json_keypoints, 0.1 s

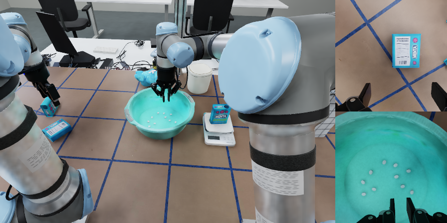R 568 33 139, 0 0 -100, 29 -96 0, 21. L 450 493 184, 0 0 -100, 54 84 0, 87. Camera -111 -18 674, 74 5 -67, 7 -100 1
{"right": {"points": [568.8, 32.8, 258.6, 562.3, 52.4, 138.6, 574.1, 12.8, 138.6]}, "left": {"points": [450.4, 493.3, 304.4, 479.4, 538.1, 184.2, 421.4, 447.7, 184.5]}}

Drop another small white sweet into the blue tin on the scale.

{"right": {"points": [572.3, 102.1, 184.1, 565.3, 121.3, 64.1, 578.3, 82.5, 64.1]}, "left": {"points": [450.4, 493.2, 304.2, 479.6, 538.2, 184.0, 421.2, 447.4, 184.3]}}
